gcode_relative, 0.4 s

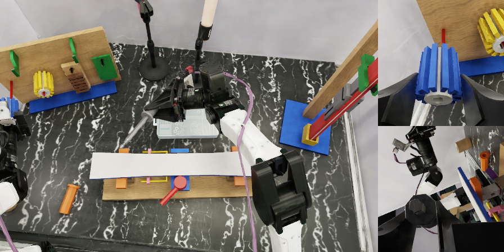R 408 86 203, -6 98 -19, -33 -20 -92, 22. L 372 493 162, 92 38 -7, 35 -90 -26, 54. Camera 57 -41 893, 41 3 -91, 10 -100 1

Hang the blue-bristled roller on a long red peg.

T1 G91 G1 X0.0 Y0.0 Z0.0 A0.0 B0.0 C0.0 S0.0
T2 G91 G1 X-0.6 Y-0.2 Z-0.8 A0.1 B0.0 C0.2 S13.2
